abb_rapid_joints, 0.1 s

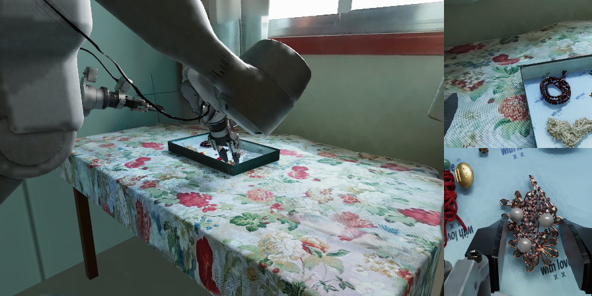R joints -22 54 -38 104 103 -32 66, 497 -64 16, 46 8 -88, 17 -99 0, 39. L joints 101 -64 -28 -128 -19 7 -9, 425 219 163, 96 -12 -24, -13 -99 -3, 100. Camera -150 -669 327, 68 68 -29, 71 -71 0
T_ROB_R: MoveAbsJ [-22.0,54.0,-37.7,104.3,102.6,-32.1,66.4], vmax, fine, tool0;
T_ROB_R: g_MoveTo 39.1;
T_ROB_L: MoveAbsJ [100.8,-63.7,-27.6,-127.9,-18.8,6.7,-9.0], vmax, fine, tool0;
T_ROB_L: g_MoveTo 100.4;

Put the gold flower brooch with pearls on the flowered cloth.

T_ROB_R: MoveAbsJ [-22.0,53.9,-37.7,104.3,102.7,-32.1,66.4], vmax, fine, tool0;
T_ROB_R: g_MoveTo 0.0;
